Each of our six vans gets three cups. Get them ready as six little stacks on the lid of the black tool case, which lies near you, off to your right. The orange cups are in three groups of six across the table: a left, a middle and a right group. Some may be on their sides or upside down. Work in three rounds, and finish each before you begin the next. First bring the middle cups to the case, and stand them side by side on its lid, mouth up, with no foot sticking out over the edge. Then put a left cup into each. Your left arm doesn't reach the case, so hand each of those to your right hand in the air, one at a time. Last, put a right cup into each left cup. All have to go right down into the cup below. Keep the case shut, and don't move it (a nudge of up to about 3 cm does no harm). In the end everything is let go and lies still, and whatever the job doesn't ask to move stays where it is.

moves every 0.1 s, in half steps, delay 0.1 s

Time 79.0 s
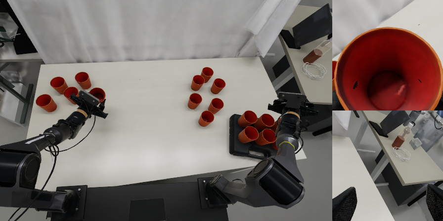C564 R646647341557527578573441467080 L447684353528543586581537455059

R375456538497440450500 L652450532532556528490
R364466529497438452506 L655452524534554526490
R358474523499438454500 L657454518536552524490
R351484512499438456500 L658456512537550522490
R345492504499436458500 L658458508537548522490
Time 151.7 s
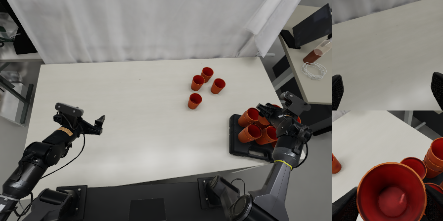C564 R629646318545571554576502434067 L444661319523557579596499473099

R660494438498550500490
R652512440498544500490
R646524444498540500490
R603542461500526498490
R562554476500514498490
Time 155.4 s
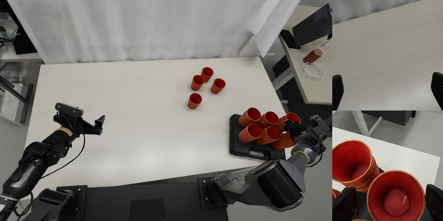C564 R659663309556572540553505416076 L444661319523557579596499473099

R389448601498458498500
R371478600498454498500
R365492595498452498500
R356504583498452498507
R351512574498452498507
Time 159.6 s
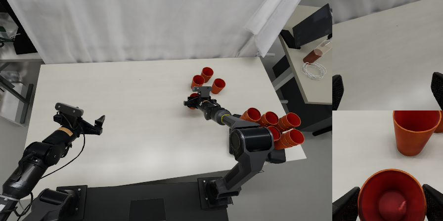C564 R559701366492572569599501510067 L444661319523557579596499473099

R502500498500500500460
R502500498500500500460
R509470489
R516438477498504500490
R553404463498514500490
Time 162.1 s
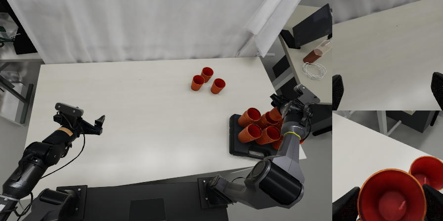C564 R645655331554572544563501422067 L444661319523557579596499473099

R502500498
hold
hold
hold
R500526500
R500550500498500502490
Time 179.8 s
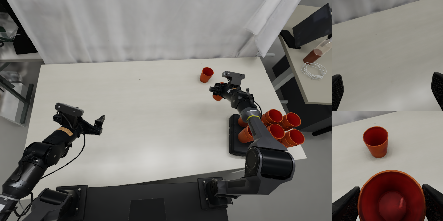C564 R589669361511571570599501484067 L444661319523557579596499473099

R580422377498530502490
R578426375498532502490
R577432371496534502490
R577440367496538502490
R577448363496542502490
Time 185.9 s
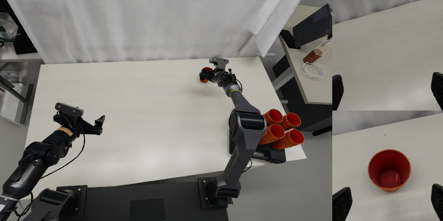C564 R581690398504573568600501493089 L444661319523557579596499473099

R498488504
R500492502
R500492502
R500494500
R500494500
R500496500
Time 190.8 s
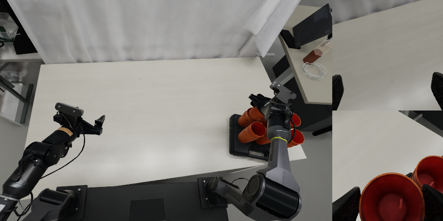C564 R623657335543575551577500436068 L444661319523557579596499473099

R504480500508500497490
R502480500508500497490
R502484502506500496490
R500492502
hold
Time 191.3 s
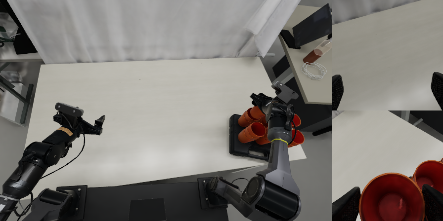C564 R623655335544572553577501436068 L444661319523557579596499473099

hold
hold
hold
hold
R502524502
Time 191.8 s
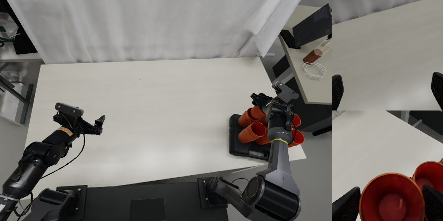C564 R624655335544572553576501435068 L444661319523557579596499473099

R502546504
R502562504
R502570506
R502564506
R502556504
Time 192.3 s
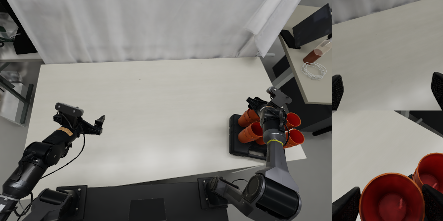C564 R624665335545571554576501435068 L444661319523557579596499473099

R502544504
R502538502
R502526502
R500516500
R500512500498500502514
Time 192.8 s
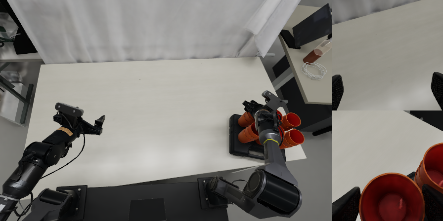C564 R624670335545571554576501435068 L444661319523557579596499473099

R500510500496500502510
R500510500496500502507
R500510500
R500508500
R500506498
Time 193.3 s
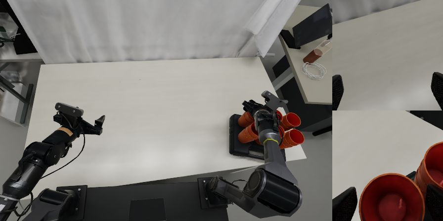C564 R624671335545571554576501436077 L444661319523557579596499473099

R493476489
R485446481
R476408468500500500509
R468380462502500500509
R468392464502500500519
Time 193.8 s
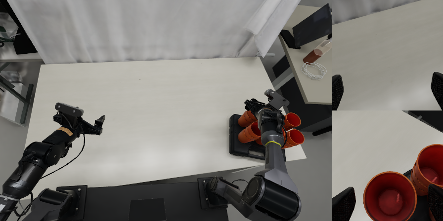C564 R621659332545572553576501435085 L444661319523557579596499473099

R472412468500500500515
R481452481500498500507
R489476489
R494490496
R496492498
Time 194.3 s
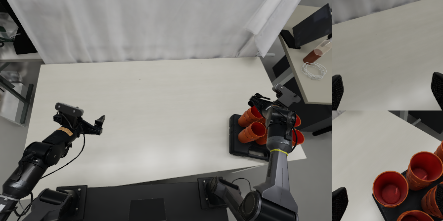C564 R618650328544572553576501435099 L444661319523557579596499473099

R496490498
R496490498
R498492498
R498494500
hold
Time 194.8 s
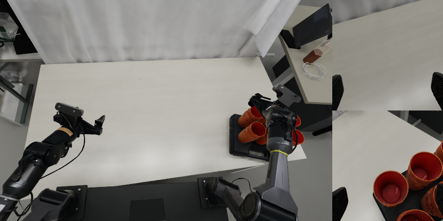C564 R618649328544572554576501436099 L444661319523557579596499473099

hold
hold
hold
hold
hold
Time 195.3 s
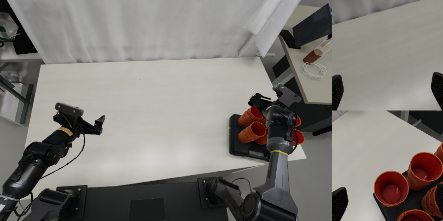C564 R618648328544572554577501436099 L444661319523557579596499473099

hold
hold
hold
hold
hold
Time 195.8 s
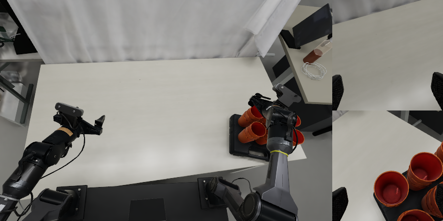C564 R618648328544572554577501436099 L444661319523557579596499473099

hold
hold
hold
hold
hold
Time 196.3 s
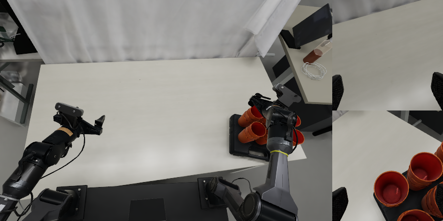C564 R618648328544572554577501436099 L444661319523557579596499473099

done
